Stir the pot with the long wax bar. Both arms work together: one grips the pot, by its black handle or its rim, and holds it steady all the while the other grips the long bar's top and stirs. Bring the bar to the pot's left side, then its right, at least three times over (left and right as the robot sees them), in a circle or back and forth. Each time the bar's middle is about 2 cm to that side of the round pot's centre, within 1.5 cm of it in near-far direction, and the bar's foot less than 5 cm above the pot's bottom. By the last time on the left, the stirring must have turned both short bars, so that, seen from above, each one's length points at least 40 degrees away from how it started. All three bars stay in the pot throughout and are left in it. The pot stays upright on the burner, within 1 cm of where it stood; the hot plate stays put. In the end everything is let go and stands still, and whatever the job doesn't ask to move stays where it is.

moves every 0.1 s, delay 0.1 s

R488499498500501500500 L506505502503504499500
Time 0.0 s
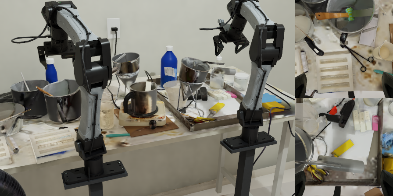C522 R588594607485590541594499535098 L420589544480586547593502537098

R477498495501502500500 L512510505506508499500
R464498492501504500492 L520515507509513498491
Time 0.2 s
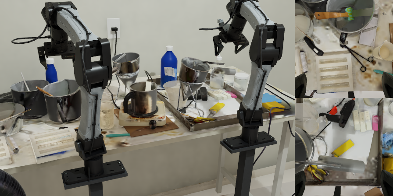C522 R586594606485590541593499536098 L421591544481587546593501536098

R461497492502507501492 L524511510513516499491
R466496493502509501500 L522506512515516500495
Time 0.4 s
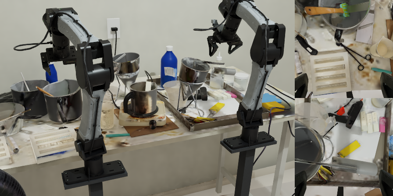C522 R578594604483590540592500539093 L424595544486586549595498532092

R467496494503511501494 L523505515516517500494
R466496495503512500494 L523506517516518499494
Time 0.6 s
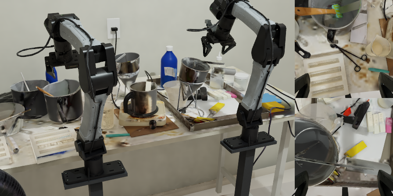C522 R572594602484590541593500538089 L427598544490584554597495525089

R465496497503512500500 L524506517516519499500
R464495498504512501495 L525507517516519499494
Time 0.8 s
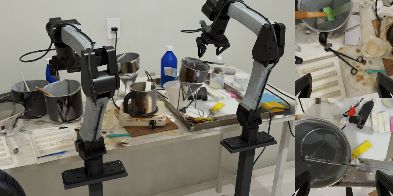C522 R565594600485590541593499536085 L430601546495581559598493518085

R465496497504513501495 L527507518517520499494
R469495497504512501500 L525505517517519500500
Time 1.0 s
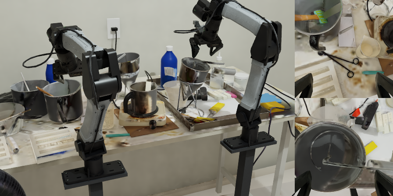C522 R558594599486590542594499534082 L433604547501577563599490510081

R468496497504512501494 L525504516517519500494
R468498497504512500494 L525503516517519500494
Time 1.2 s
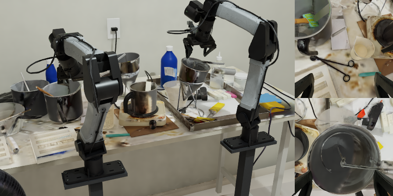C522 R551594598486589543595499531079 L437607549507574567599488502078

R468499495504511500500 L526503516517518499500
R467501494504511499494 L527504516517519499494
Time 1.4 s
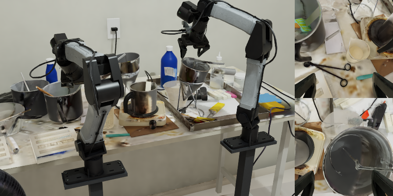C522 R545594597487589545596500529075 L440610550513570570599487494074

R467502494504512499494 L528505516518519499494
R469502495504511499500 L527504515518518499500
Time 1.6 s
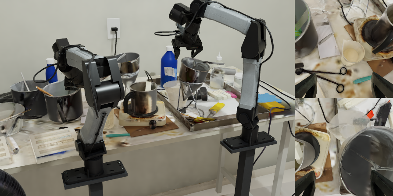C522 R538595595488588546597499526071 L444613552520566572598486486070

R469504495504511499495 L528504515518519499494
R470506495504511499495 L529503516519519499494
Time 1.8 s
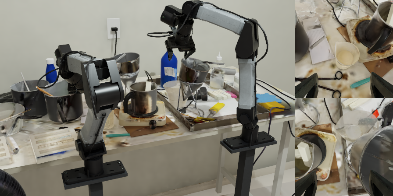C522 R531596594489588547597499523068 L448617553527562574596485477067

R472505495504510499500 L527502515518518499500
R472509494504510498494 L528504515519518499495
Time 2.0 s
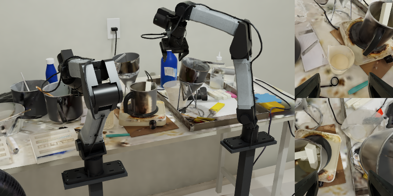C522 R525598592491587548598500520065 L452620555534557575594485469063

R471511494504510498494 L528503516519518499495
R473512495504509498500 L528504515518518499500
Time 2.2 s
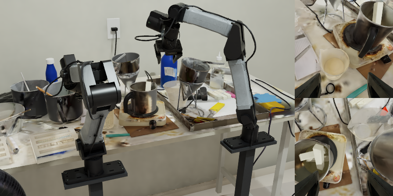C522 R519600591492587549599500517061 L456623556540552576591486461060

R474515495505509498493 L528504516518518499494
R478516496505509498494 L526503516518517499494
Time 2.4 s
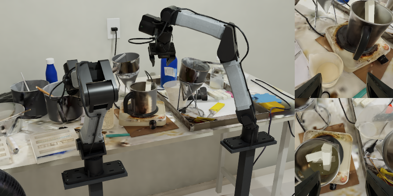C522 R513602590493587549599500514058 L460626558547547575588487454057

R480515496505508498500 L525502514517516499500
R484512497505507498500 L520499512516513499500
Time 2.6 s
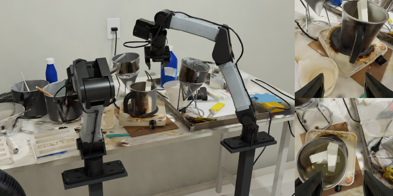C522 R508606589494586550599500511053 L463629560553543573584488447053

R489510499504506498500 L517495510515511499500
R493508500504506498500 L515494509513510499500
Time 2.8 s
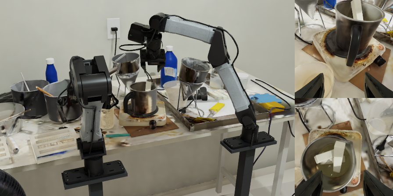C522 R504608588495586551600500509053 L466631561557539572581491442053

R496508501504505497500 L514495507511509499500
R497507500504504497500 L512495506509508499500
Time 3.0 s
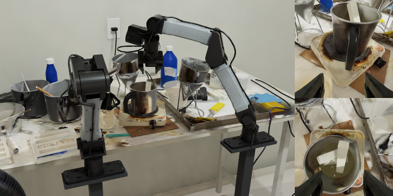C522 R502610588496586551600501506053 L468632563560535572578494438053

R498507500504503497500 L511497504508507499500
R498506500504503497500 L510497503507506499500
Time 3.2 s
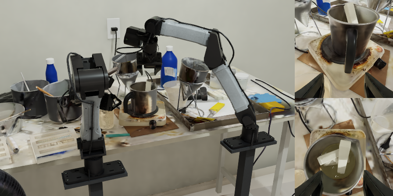C522 R502611587496586552600501506053 L469632564561534571577495436053

R497506500504503497500 L510499502506506499500
R497508500504503497500 L510499502505506498500
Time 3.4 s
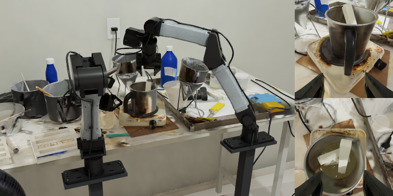C522 R501612587497586552600501505053 L470632564563532571576497435053

R498506501504502497500 L509498501505505498500
R500502501504502497500 L507497500504504498500
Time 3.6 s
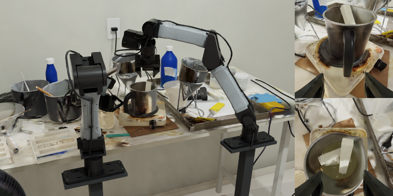C522 R500613587498586552600500504053 L471633565564531570574498433053

R502501502504502497500 L505495499503503499500
R502501502504501497500 L504495500502503499500
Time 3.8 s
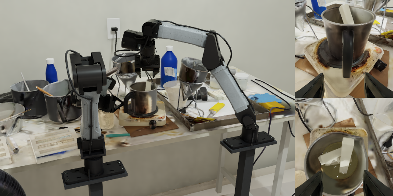C522 R500613587498585552600500504053 L471633565565530570574498433053

R502500502504501497500 L504496499502503499500
R502500501503501497500 L504496499502503499500
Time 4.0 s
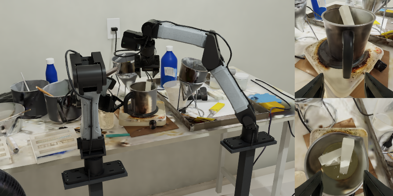C522 R500613587498585552600500503053 L471633565565530570574498433053

R502501501503501497500 L504496500502502499500
L503498500
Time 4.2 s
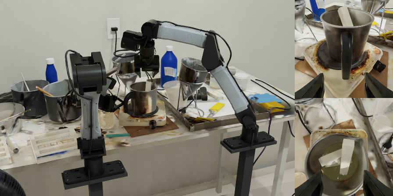C522 R500613587498584554600500503053 L472633565566529570573499432053

R503499501
R503499501
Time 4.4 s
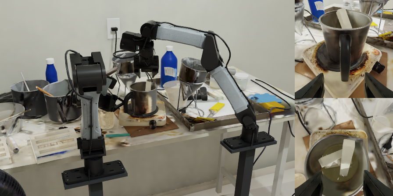C522 R500614587499584555600499503053 L473632565566528569572499431053

R502499500
hold
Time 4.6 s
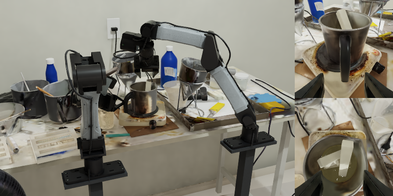C522 R500614587500583555600498503053 L473632565567528569572499431053

hold
hold
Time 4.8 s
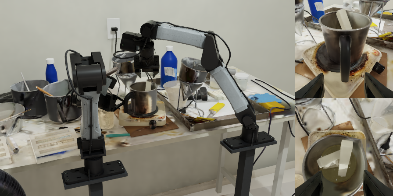C522 R500613587500583555600498502053 L473632565567528569572499431053

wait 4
R502504508495503502490 L506500507499501500494
R503508516491506504490 L513499513499502500494
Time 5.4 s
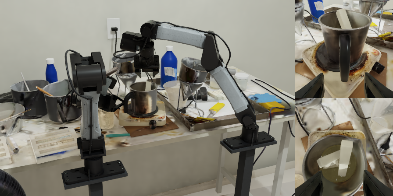C522 R500613587500583555600498502051 L473632565567528569572499431052

R503508514491506504494 L511498513
R505512516489507504494 L509492518503499501493
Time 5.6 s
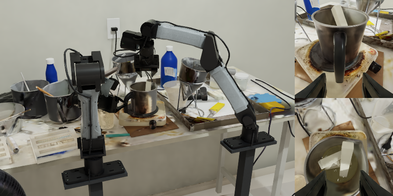C522 R500613589500585553600500500044 L476634565569529566570495428048

R504513511488506504494 L506489521505498502493
R502513509488505505500 L507490522505498502500
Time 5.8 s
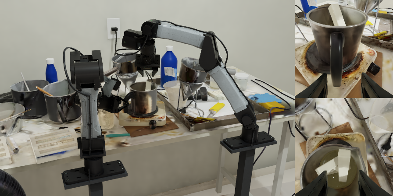C522 R502615593501586550600501496040 L478635566570530565569495428043

R501511506490504504500 L504490519504498502500
R501511505491504503500 L501490517504497502492
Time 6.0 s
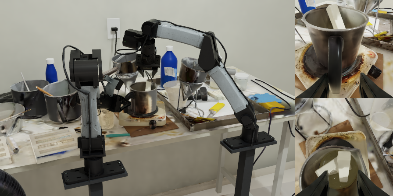C522 R502616595501588547600503493038 L480635568571530564568495427041

R499511504493503503500 L500490516504497502492
R499512503493502503500 L501492516504497501500
